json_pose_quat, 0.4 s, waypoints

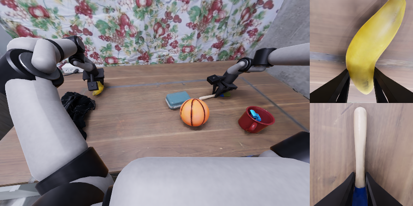R 518 -272 15, -7 25 -97, 96 27 0, 18. L 600 392 26, 26 7 -96, -26 96 0, 35. Base. Camera 64 61 416, 70 0 -72, 0 -100 0
{"right": {"position": [0.518, -0.272, 0.015], "rotation": [0.104, -0.601, -0.789, -0.080], "gripper": 0.018}, "left": {"position": [0.600, 0.392, 0.026], "rotation": [0.132, -0.132, 0.982, 0.018], "gripper": 0.035}, "base": [0.000, 0.000, 0.000]}

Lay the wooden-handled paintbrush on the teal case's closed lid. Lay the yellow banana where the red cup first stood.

{"right": {"rotation": [0.106, -0.602, -0.787, -0.080], "gripper": 0.000}, "left": {"position": [0.601, 0.390, 0.026], "rotation": [0.133, -0.132, 0.982, 0.015], "gripper": 0.000}}
